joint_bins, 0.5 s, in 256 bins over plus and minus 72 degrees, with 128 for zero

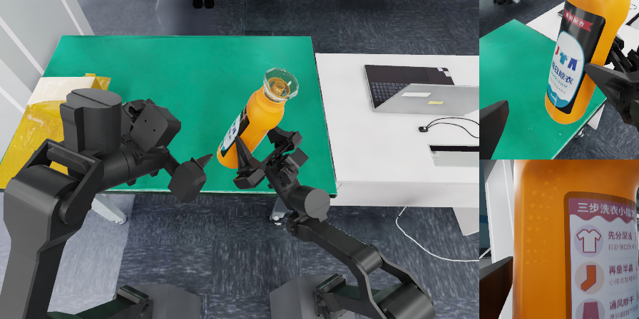R joints 26 81 32 83 -10 20, 329 -54 382, 65 51 56, 70 -68 -20, 79. L joints -26 77 113 -69 18 17, 264 64 451, 58 -62 -53, -76 -65 -8, 86. Camera -9 -7 873, 48 -3 -88, -5 -100 1

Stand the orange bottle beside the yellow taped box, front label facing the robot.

139 113 126 121 114 140 115 118 137 154 116 136 135 255
